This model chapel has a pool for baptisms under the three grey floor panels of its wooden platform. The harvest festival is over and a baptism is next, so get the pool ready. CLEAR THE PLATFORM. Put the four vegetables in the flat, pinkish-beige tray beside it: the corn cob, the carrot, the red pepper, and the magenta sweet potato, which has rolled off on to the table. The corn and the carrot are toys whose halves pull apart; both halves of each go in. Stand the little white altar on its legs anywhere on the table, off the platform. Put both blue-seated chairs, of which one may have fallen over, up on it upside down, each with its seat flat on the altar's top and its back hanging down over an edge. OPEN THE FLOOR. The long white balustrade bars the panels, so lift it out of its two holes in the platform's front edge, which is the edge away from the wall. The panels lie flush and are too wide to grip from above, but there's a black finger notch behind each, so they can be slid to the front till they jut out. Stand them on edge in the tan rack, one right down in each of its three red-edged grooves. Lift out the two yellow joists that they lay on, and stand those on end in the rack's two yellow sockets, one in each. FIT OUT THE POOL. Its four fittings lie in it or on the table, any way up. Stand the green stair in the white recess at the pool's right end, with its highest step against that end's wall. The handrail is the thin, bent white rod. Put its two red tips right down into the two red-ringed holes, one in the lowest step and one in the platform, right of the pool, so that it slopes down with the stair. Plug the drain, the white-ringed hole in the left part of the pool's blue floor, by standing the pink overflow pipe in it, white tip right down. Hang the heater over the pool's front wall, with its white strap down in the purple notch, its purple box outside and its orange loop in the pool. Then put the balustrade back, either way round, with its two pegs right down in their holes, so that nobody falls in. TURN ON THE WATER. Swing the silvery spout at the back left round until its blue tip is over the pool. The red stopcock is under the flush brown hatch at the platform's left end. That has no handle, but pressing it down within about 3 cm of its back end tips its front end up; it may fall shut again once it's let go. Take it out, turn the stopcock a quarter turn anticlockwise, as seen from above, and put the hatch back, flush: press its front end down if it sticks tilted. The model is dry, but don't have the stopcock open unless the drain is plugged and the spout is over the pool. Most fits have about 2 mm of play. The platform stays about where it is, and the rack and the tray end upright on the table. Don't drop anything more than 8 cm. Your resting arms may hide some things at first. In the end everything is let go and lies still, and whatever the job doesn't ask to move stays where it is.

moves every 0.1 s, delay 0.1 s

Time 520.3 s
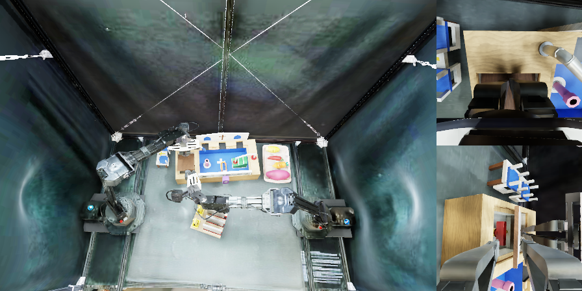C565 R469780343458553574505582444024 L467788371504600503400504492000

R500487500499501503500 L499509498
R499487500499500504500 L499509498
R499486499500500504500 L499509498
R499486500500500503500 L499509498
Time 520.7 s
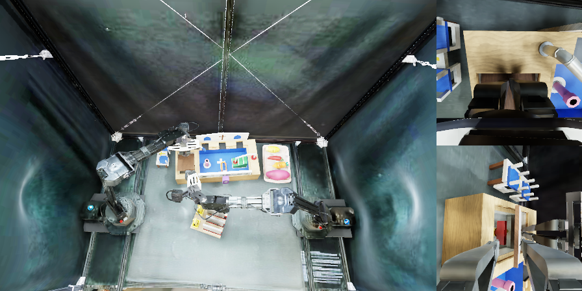C565 R469780343458553574505582443024 L467788371504600503400504492000

R500487501500501503500 L499509498
R500487500499500503500 L499508498
R500487500499500503500 L499509498
R500487500499500503500 L499508498
R500487500 L499508498
R500487501 L499508498
R500488500 L499508498
R500486501 L499508498
R500486500 L499508498
R496490507 L499508498
R493492514500501503500 L499508498
R490493517500501503500 L499508498
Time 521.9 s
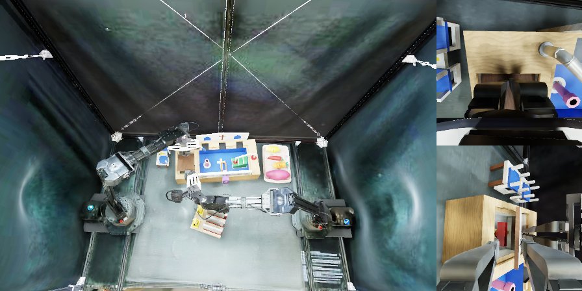C565 R468780343458553573506582443024 L467788371504600503400504492000

R494491517500502503500 L499509498
R495490516499501504500 L499508498
R496490516499502504500 L500508497
R497492519500502503500 L499507498
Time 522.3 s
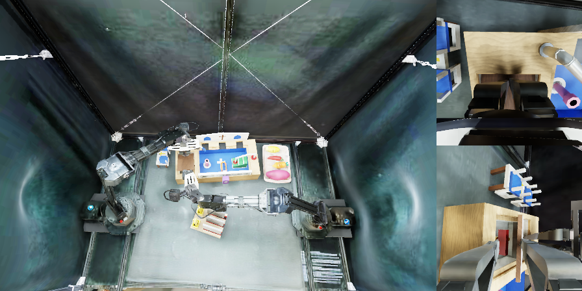C565 R465782344457553573506582443024 L467788371504600503400504492000

R499492521500503503500 L500507497
R500492523500503503500 L500507497
R500494525499503503500 L500507496
R502495527499504502500 L500507496
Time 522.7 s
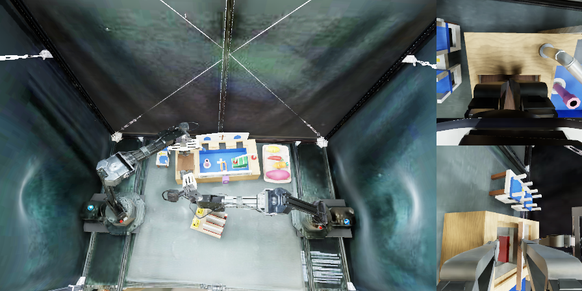C565 R463782344455553572507582444024 L467788371504600503400504492000

R504493527499504502500 L500507496
R507492528500505502500 L500507497
R508493528499505502500 L500506497
R508492528499505502500 L500507496
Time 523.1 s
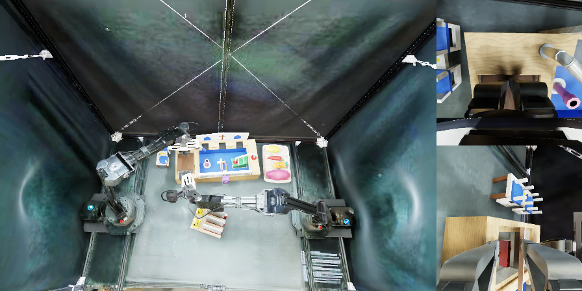C565 R462783343455553572507582444024 L467788371504600503400504492000

R508492528499505502500 L500507496
R508492528500505502500 L500507496
R508492529500505503500 L500507496
R508492528500505503500 L500506497
R509493529499506502500 L500506497
R509492528499506502500 L500507496
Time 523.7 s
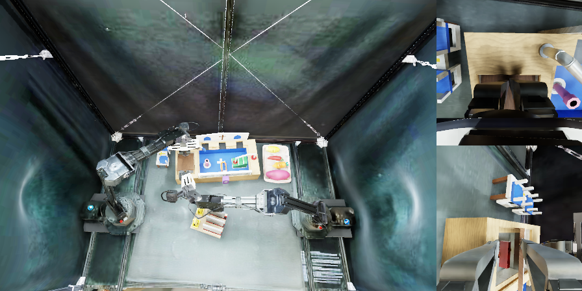C565 R461783343454553571507582444024 L467788371504600503400504492000

R509493528499506502500 L500507496
R509492528500505502500 L500507496
R509492527500505502500 L500506497
R509492528500505502500 L500506497
R510493529499506502500 L500507497
R509492527500505502500 L500507496
R509491527500505502500 L500507496
R510493528499505502500 L500507496
R500500500500500500500 L500506497
R500500500 L500506497
R501499502 L500507496
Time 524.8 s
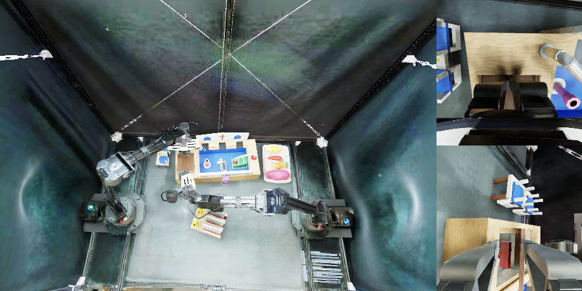C565 R461783343454553572508583444024 L467788371504600503400504492000

R501499503 L500507496
R501499502 L500507497
R501500502 L500507496
R501501500499500500500 L500507496
L500507496
L500507496
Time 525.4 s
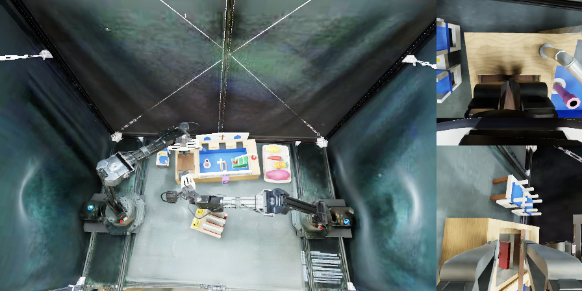C565 R461783343454552572509583446024 L467788371504600503400504492000

L500506497
L500506497
L500507496
L500507496
L500507496
L500506497
L500506497
L500507497
L500507496
L500507496
L500507496
L500506497
L500506497
R503494497 L500507496
R506487494 L500507496
R511485497499502501505 L500507496
R514480502499504502505 L500506497
R513480505499504503508 L500506497
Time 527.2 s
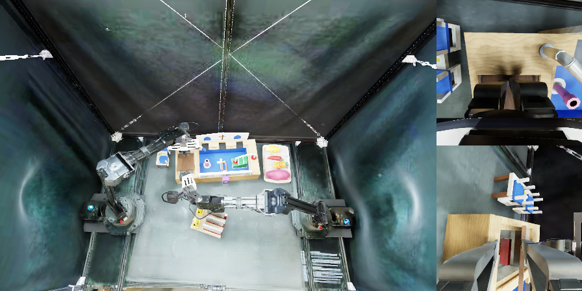C565 R463783343455553572509583445026 L467788371504600503400504492000

R511480506499504504506 L500507496
R509479507499503504500 L500507496
R509479508499503504500 L500507497
R509478510499504504500 L500507497
